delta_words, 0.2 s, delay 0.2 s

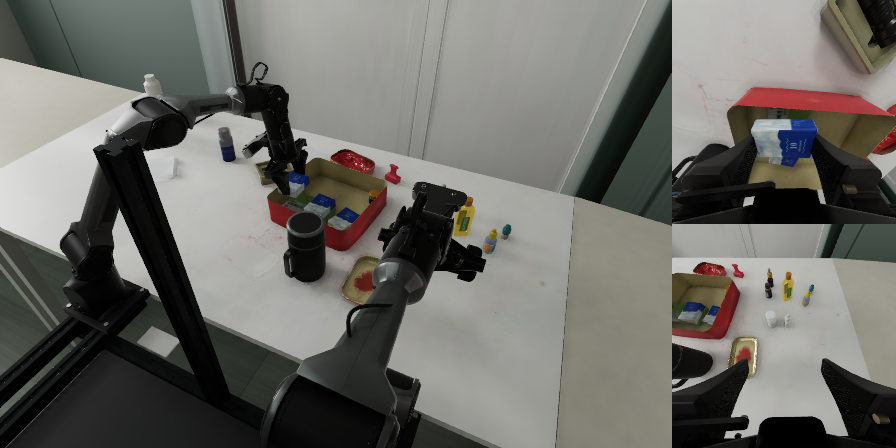R 166 508 489, 28 76 58, 90 0 -43, 97. L -108 616 843, 17 98 -8, 45 -1 89, 65. Camera 703, 0 67 74, 100 0 0

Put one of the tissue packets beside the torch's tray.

R right 0 tipaway 0 close 1 L left 89 up 16 away 2 ccw 3 tipleft 1 close 1
